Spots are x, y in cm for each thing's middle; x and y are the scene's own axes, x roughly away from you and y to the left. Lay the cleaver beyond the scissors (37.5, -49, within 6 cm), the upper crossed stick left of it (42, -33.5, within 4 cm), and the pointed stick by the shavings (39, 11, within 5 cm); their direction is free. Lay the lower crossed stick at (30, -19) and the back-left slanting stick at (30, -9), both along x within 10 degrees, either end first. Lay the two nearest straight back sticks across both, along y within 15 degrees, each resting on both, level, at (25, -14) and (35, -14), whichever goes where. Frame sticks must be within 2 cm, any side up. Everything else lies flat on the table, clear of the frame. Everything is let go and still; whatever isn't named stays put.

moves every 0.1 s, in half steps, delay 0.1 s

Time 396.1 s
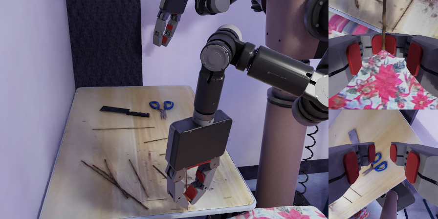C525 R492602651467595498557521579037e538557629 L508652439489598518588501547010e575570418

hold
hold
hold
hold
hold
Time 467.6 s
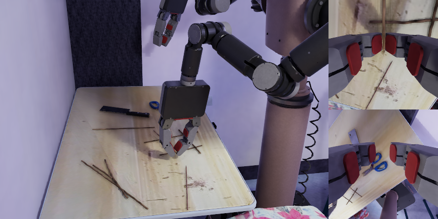C525 R492602651467595498557521579036e538557629 L503661512486599508594511533010e561579468

L500504500
L500506500
L500506500
L500504498
L500504500
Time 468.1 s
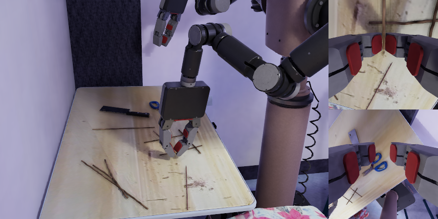C525 R492602651467595498557521579035e538557629 L503662513486599509594511533010e562580468

L500506500
L500506500502500500500
L500504500
L500506498
L500502500
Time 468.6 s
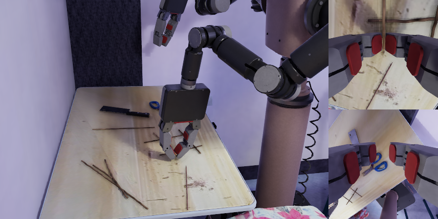C525 R492602651467595498557521579035e538557629 L503664512486599509594511533010e562580468

hold
hold
hold
hold
hold
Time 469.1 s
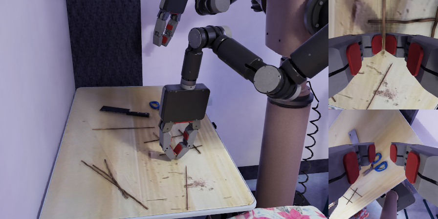C525 R492602651467595498557521579035e538557629 L503664512486599509594511533010e562581468

hold
hold
hold
hold
hold
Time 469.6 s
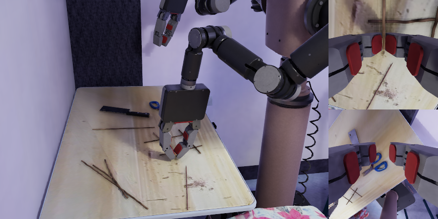C525 R492602651467595498557521579035e538557629 L503664512486599509594511533010e562581467

hold
hold
hold
hold
hold
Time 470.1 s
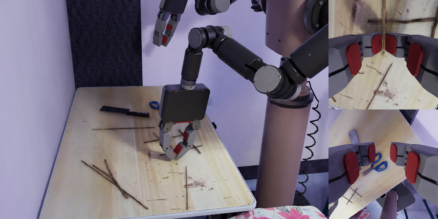C525 R492602651467595498557521579036e538557629 L503664512486599509594511533010e562581467

hold
hold
hold
hold
L500500500500500500526
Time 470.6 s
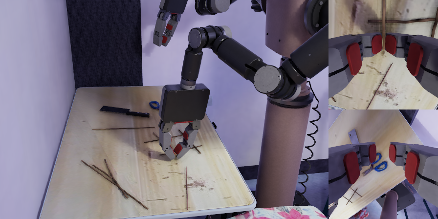C525 R492602651467595498557521579035e538557629 L503664512486599509594511533010e562581467

L500500498500500500526
L500500498500500500510
hold
L500486502
L500470500
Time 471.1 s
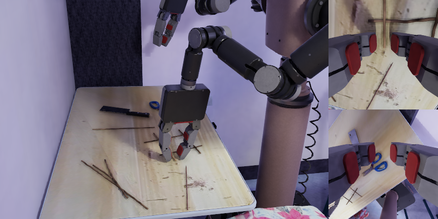C525 R492602651467595498557521579037e538557629 L503663512486599509594511533036e562580467

L498434500
L500404500
L496436503502500500505
L496482503
hold
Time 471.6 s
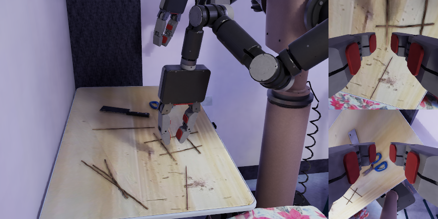C525 R492602651467595498557521579035e538557629 L502648513485598510594511533035e559573468

hold
hold
hold
hold
L500500498500500500505
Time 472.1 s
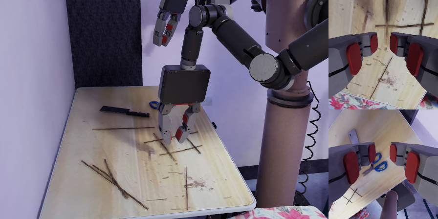C525 R492602651467595498557521579037e538557629 L502648513485598510594511533034e559573468

hold
hold
hold
hold
hold
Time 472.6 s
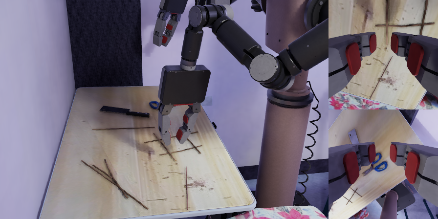C525 R492602651467595498557521579035e538557629 L502648512485598510594511533035e559573468

hold
hold
hold
hold
L500500502500500500506
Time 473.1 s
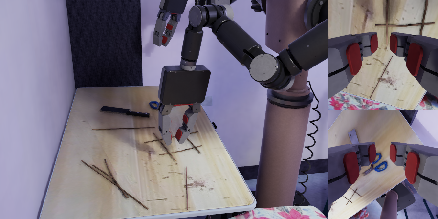C525 R492602651467595498557521579036e538557629 L502648512485598510594511533034e559573468

hold
hold
hold
hold
hold
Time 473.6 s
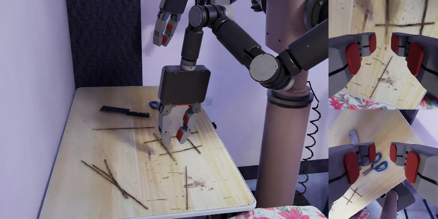C525 R492602651467595498557521579035e538557629 L502648512485598510594511533036e559573468

hold
L500500500500500500505
hold
hold
hold
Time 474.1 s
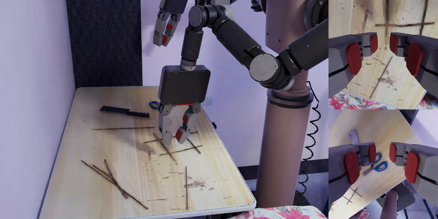C525 R492602651467595498557521579036e538557629 L502648512485598510594511533034e559573468

hold
hold
hold
L500500500500500500505
hold
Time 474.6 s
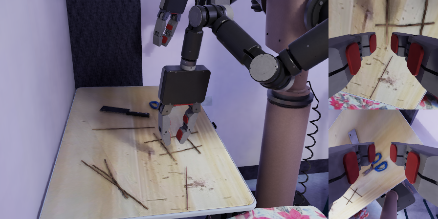C525 R492602651467595498557521579036e538557629 L502648512485598510594511533036e559573468

hold
hold
hold
hold
hold
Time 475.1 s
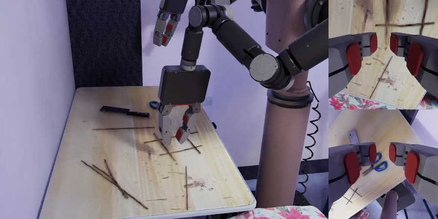C525 R492602651467595498557521579035e538557629 L502648512485598510594511533033e559573468

hold
hold
hold
L500500500500500500505
hold
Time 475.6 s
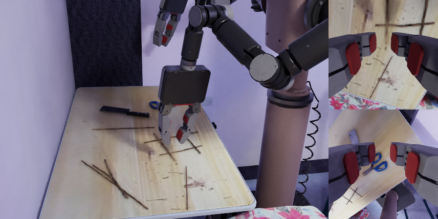C525 R492602651467595498557521579036e538557629 L502648512485598510594511533037e559573468

hold
hold
L500500500500500500505
hold
hold
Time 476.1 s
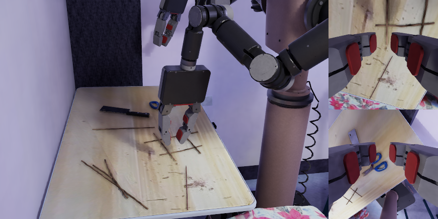C525 R492602651467595498557521579035e538557629 L502648512485598510594511533034e559573468

hold
hold
hold
hold
L502500500500500500505
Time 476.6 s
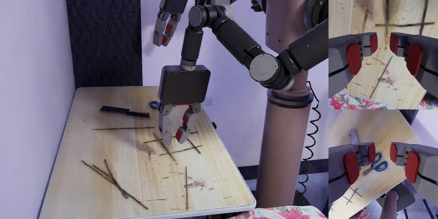C525 R492602651467595498557521579037e538557629 L502648512485598510594511533034e559573468

hold
hold
hold
hold
hold
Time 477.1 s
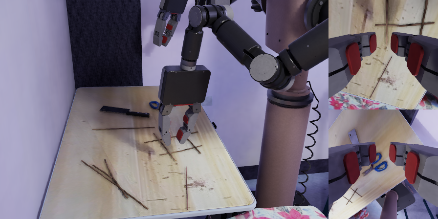C525 R492602651467595498557521579034e538557629 L502649512486598510594511533034e559574468

hold
hold
hold
hold
L500500500500500500506
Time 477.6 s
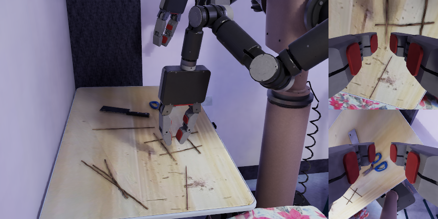C525 R492602651467595498557521579037e538557629 L502649512486598510594510533034e559574468

hold
hold
L500500500500500500505
hold
hold
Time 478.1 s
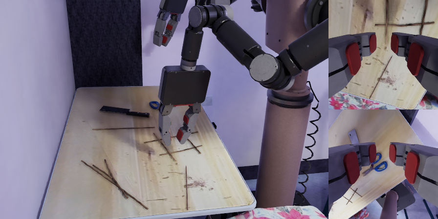C525 R492602651467595498557521579034e538557629 L502649512486598510594510533035e559574468

hold
hold
hold
hold
L493494495500498502505e500498500
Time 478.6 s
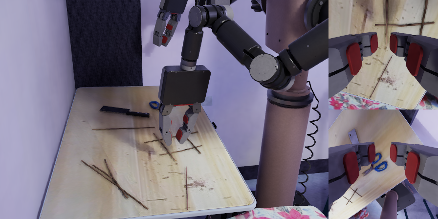C525 R492602651467595498557521579037e538557629 L502649512486598510594510533034e559573468

L474476481499490506500e498496500
L450450462501478512500e498490502
L432424443502466518500e496486501
L427406422503454521500e496482503
L430392401505446523500e495478505
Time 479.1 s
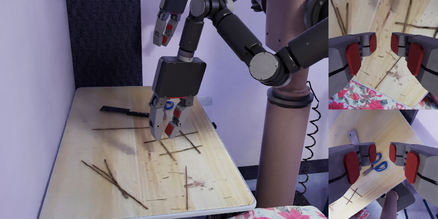C525 R492602651467595498557521579034e538557629 L491637501474596506584519551035e558572469

L442384382509436521500e495476505
L462386368514428520506e495474507
L489396362518422518500e497476508
L521414362522418515500e497476510
L550436371527416509500e499476510
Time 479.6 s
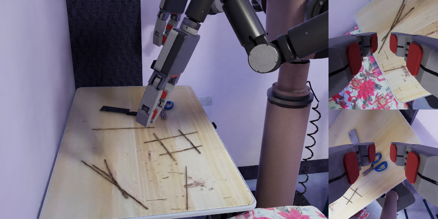C525 R492602651467595498557521579037e538557629 L482608467458590492530522593033e557565470

L574458392530418506500e499476512
L591480415532420500500e499478512
L600498442535424496500e501478512
L599508468535434496500e501482512
L592512491533444494500e501484510
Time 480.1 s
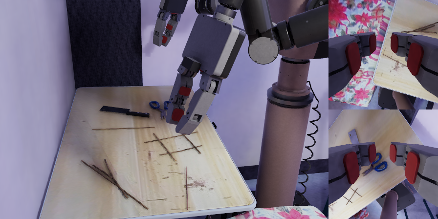C525 R492602651467595498557521579034e538557629 L505601443465593488457495590036e557560473

L576514503527454493500e501486508
L555512509521466495506e501490508
L533508508513480496500e501494504
L512502503504494499500e500498502
hold
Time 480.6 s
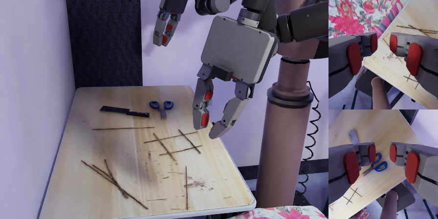C525 R492602651467595498557521579037e538557629 L520604444472596495430483569033e557557475

hold
hold
hold
L500500500500500500506
hold
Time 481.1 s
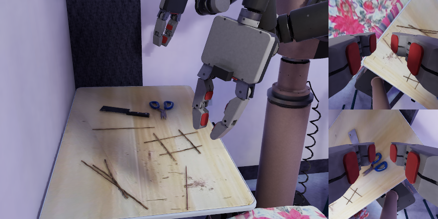C525 R492602651467595498557521579035e538557629 L520604444472596495430483569037e557557475

hold
hold
hold
hold
hold
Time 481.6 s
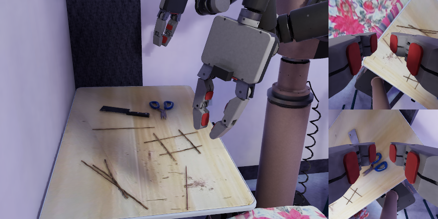C525 R492602651467595498557521579036e538557629 L520604444472596495430483569033e557557475

hold
hold
hold
L500500500500500500505
hold
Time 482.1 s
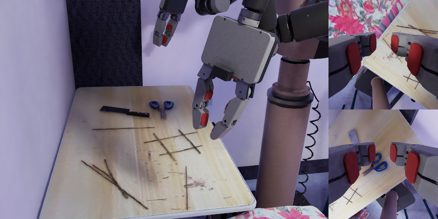C525 R492602651467594498557521579035e538557629 L520604444472596495430483569037e557557475

hold
hold
hold
hold
hold
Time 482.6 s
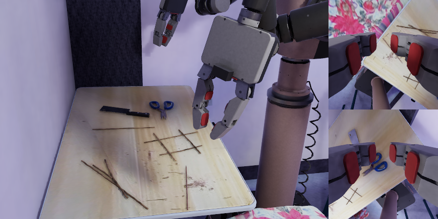C525 R492602651467594498557521579036e538557629 L520604444472596495430483569034e557557475

hold
hold
hold
hold
hold
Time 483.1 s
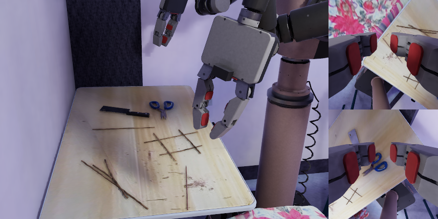C525 R492602651467594498557521579035e538557629 L520604444472596495430483569036e557557475

hold
hold
hold
hold
hold
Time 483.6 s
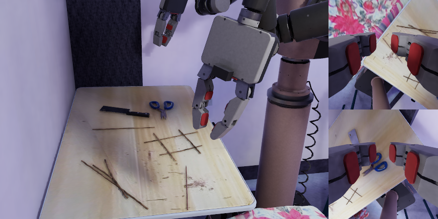C525 R492602651467594498557521579035e538557629 L520604444472596495430483569035e557557475

hold
hold
hold
hold
L500500502500500500505
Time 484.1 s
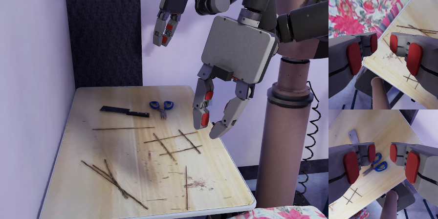C525 R492602651467594498557521579036e538557629 L520604444472596495430483569035e557557475

hold
hold
hold
hold
hold
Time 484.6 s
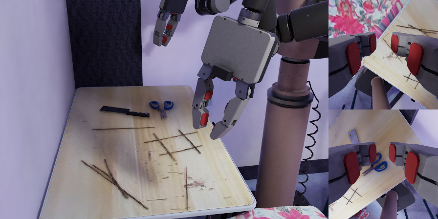C525 R492602651467594498557521579035e538557629 L520604444472596496430483569036e557557475

hold
L500500500500500500505
hold
hold
hold
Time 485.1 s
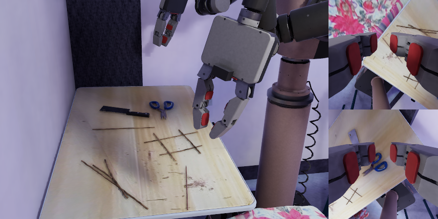C525 R492602651467594498557521579036e538557629 L520604444472596496430483569033e557557475

hold
hold
hold
hold
hold
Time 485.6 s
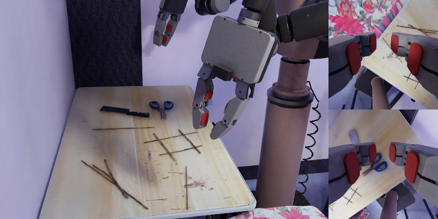C525 R492602651467594498557521579035e538557629 L520604444472596496430483569037e557557475

hold
hold
hold
hold
hold
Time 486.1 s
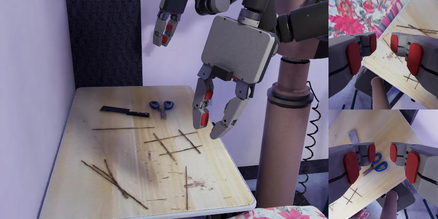C525 R492602651467594498557521579037e538557629 L520604444472596496430483569034e557557475

L500500500500500500505
hold
hold
hold
hold
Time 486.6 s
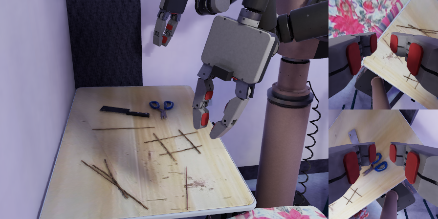C525 R492602651467594498557521579034e538557629 L520604444472596496430483569036e557557475

hold
hold
L500500500500500500505
hold
hold
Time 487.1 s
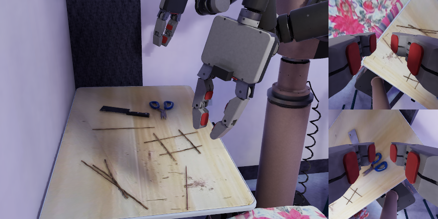C525 R492602651467594498557521579037e538557629 L520604444472596496430483569034e557557475

hold
hold
hold
hold
L500500500500500500505
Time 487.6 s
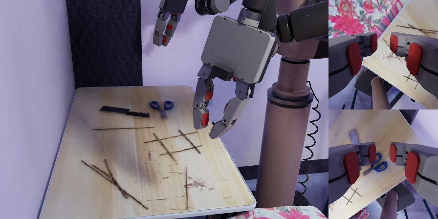C525 R492602651467594498557521579034e538557629 L520604444472596496430483569035e557557475

hold
hold
hold
hold
hold
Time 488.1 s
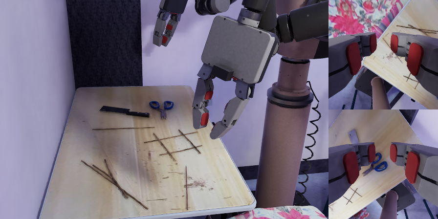C525 R492602651467594498557521579037e538557629 L520604444472596496430483569036e557557475

done
